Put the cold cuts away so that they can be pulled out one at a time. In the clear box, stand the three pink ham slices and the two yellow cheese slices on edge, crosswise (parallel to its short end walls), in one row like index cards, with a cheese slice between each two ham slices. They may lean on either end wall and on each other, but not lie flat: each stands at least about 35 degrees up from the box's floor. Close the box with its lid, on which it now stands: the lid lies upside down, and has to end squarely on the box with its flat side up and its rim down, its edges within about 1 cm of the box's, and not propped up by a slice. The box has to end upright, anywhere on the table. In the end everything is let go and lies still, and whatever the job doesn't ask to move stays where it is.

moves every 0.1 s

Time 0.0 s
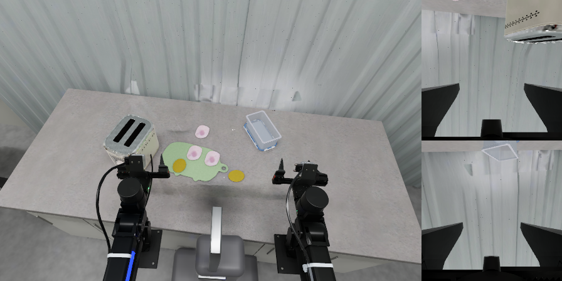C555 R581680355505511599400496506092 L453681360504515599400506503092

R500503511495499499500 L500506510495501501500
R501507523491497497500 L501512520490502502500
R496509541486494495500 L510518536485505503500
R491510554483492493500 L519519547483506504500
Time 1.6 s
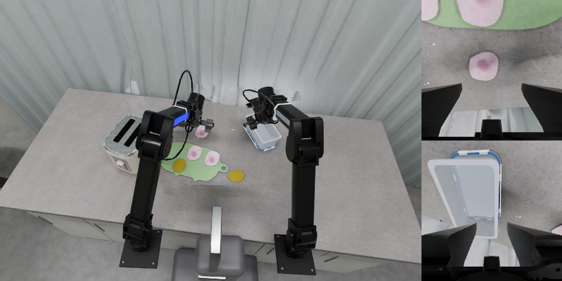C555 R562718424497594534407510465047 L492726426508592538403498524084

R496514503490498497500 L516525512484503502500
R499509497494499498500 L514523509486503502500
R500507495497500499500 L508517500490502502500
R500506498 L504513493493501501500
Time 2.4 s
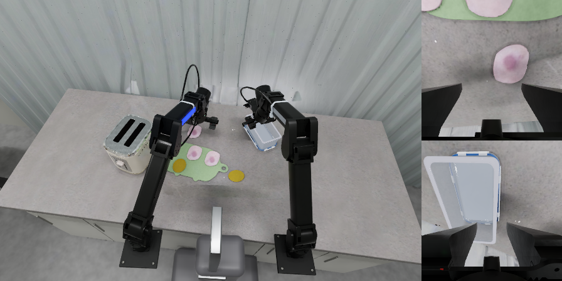C555 R562720425498596528407509463047 L497731430506597525403499526084

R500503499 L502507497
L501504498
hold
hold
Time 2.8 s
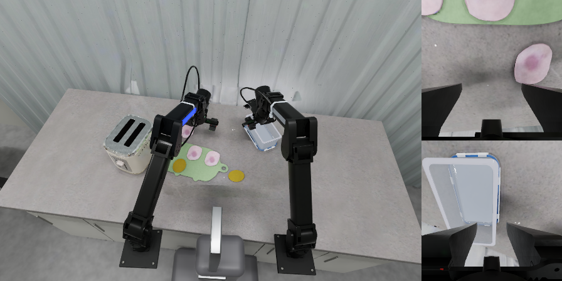C555 R562721424498596528407509463047 L497733429506597524404500526084

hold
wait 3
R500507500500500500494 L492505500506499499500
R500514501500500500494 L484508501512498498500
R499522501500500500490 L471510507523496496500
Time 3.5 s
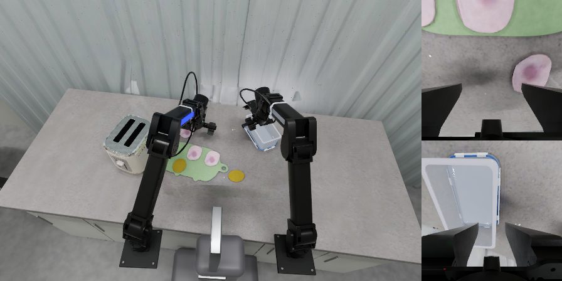C555 R562723424498596528407509463042 L495736427507596526404500526084

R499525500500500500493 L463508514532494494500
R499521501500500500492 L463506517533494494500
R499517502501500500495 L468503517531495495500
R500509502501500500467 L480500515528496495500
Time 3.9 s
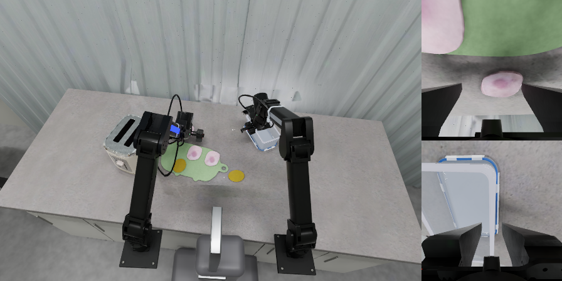C555 R561731424498596527407509463024 L480743428511580560402499519084

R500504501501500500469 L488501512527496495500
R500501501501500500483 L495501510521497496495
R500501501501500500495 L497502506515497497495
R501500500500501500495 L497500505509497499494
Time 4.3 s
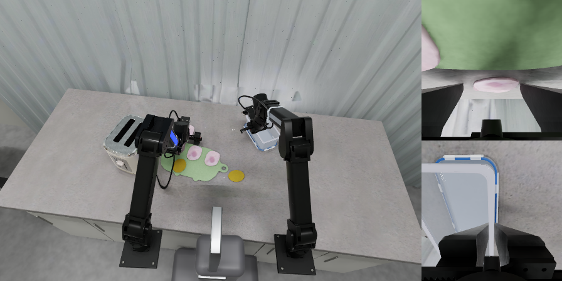C555 R561732424498596527407509463006 L479745431513564576402500517080

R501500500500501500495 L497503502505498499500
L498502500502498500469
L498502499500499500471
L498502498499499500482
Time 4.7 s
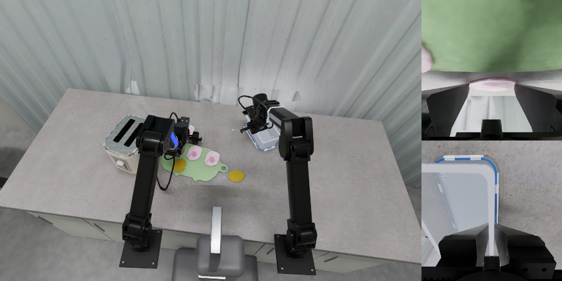C555 R561732424499596527407509464006 L479745432513561578401500516064

L498502497499499500485
L498502497499499500485
L498502498499499500485
L498501498
L498499498
L498499498
L498499498
hold
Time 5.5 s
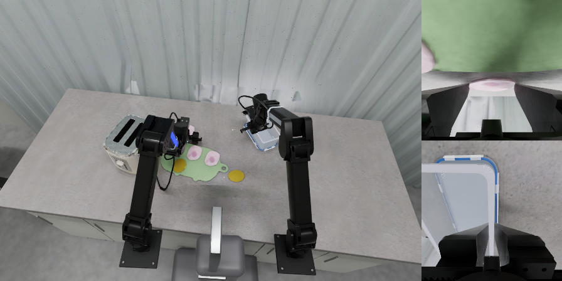C555 R561732424499596527407509464006 L479745431513561578401500516064

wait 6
R500492500
R500485500
R500476499
R499468500502501500495
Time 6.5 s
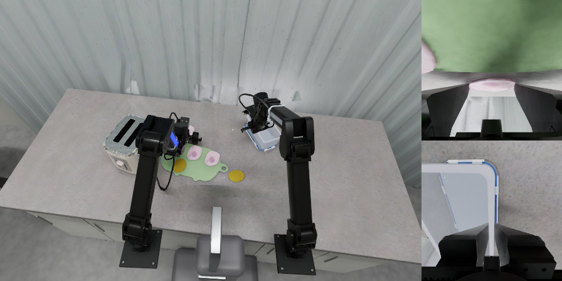C555 R562729423499597525407508464006 L479745431513562578401500516064

R498472492503508501495
R496482482502515501495
R495494468501523500495
R494499462501529500495
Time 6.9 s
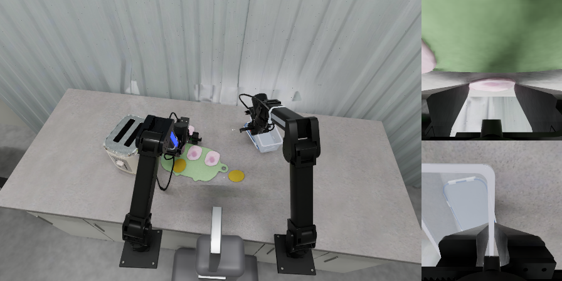C555 R561724415503597525403508479006 L479745431513562578401500516064

R495498460503532500495
R496498461504534501495
R496498460503535501495
R496499459503535500495
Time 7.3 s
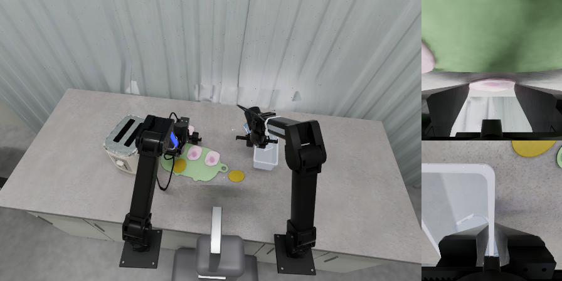C555 R558726395513597521403508524006 L479745431512562578401500516064

R497499457503535500495
R498499457503535499495
R498499458502535499495
R498500456502534499495 L502499501
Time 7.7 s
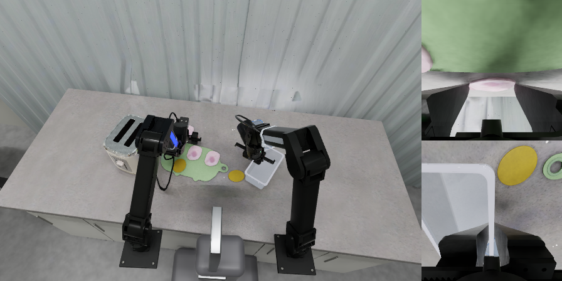C555 R555727378520597514421507561006 L478745431512562578401499515064

R499500459501531499495 L503499500
R500500463501528498495 L503499501
R502503475501521498495 L502500500
R502508482501515498495 L502500500
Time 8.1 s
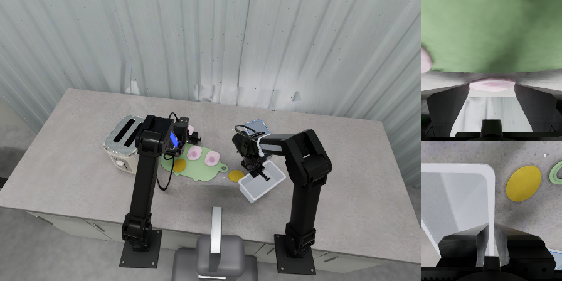C555 R554728367523597508442507581006 L478745431512562578401499515064

R503511492501508498495 L502499501
R502514497501503498495 L502499501
R502512500
R502509500
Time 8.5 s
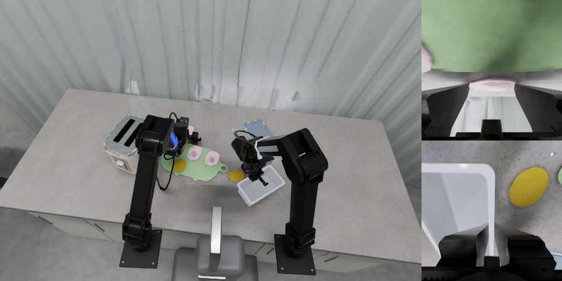C555 R554734365524597507448507585006 L478745431512562578401499515064

R502503501501499498521 L501490500499500500490
R501502499500499499521 L500480500498500500490
R501501498499499499515 L502470499493500501490
R501500498 L503470496489501502490
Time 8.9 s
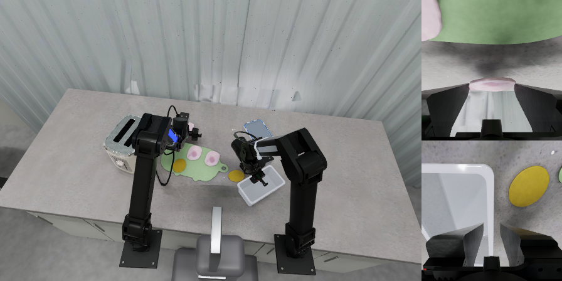C555 R554734365525597508448506585025 L479739432512564576401499515064

R501488498 L514479484488503503490
R501475498 L523487473489505504490
R502468502500498500500 L537492459489508505490
R504469505 L543492453489509506490
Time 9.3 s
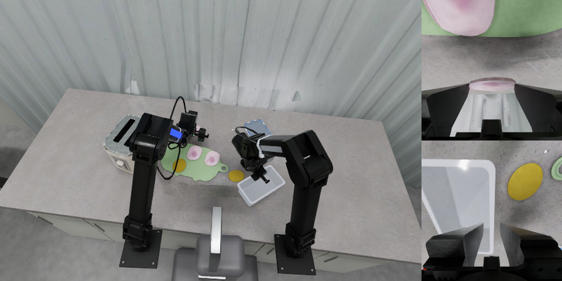C555 R555727365524597508448506585025 L490731421514575564403497524064

R513477514500493500511 L546490450490510506490
R520483524501488500511 L546490449490510506490
R529485538502481500520 L545490449490510507490
R533484548503476501515 L544490450490510507490
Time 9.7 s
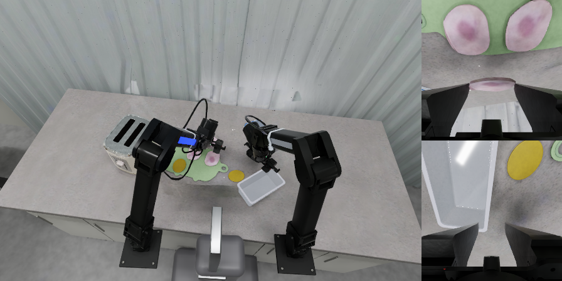C555 R563721375522597512436505577045 L508726402517583553408494539064

R534484552503475502521 L543490449489510507490
R533486549502475501513 L543488450489510507490
R526489540502478501515 L542488448488512509490
R521490535502480501509 L540489446487514510490
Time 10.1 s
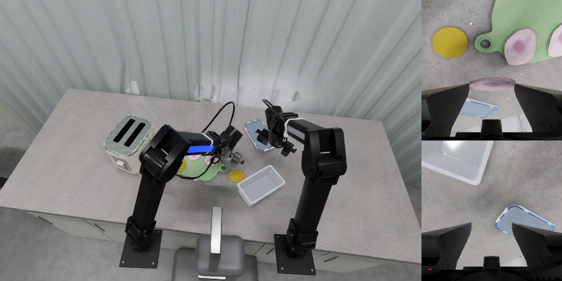C555 R576717390516597519420501560064 L524722385517590540415492553064

R515492526501485501510 L537490444485516511490
R511494520501488500505 L535493443483518512490
R504496510500493500500 L531494443482518512490
R501498505500496500500 L528494445483518512490
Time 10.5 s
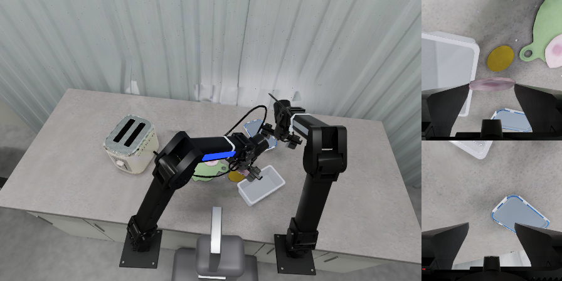C555 R581715397513597522413500549073 L541718362511598517432494573064

R499498502 L522495453485516511490
R499498502 L517496460487514510490
R499498503 L510497471490510508490
R499498503 L507498478492507506490
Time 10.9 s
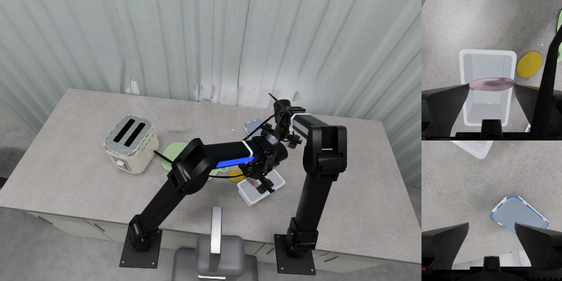C555 R581715397512597522412500548073 L549716350503600504444498583064

R499499502 L501499488495504504490
L498500494498502503490
L497501498
L498501499
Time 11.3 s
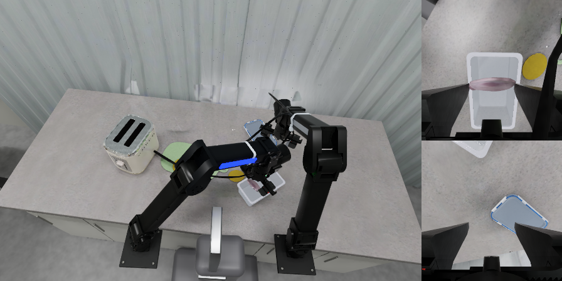C555 R580715398512597523412500547073 L550715347501600501447500585063

L497501499
L497501499
L498501500
hold
hold
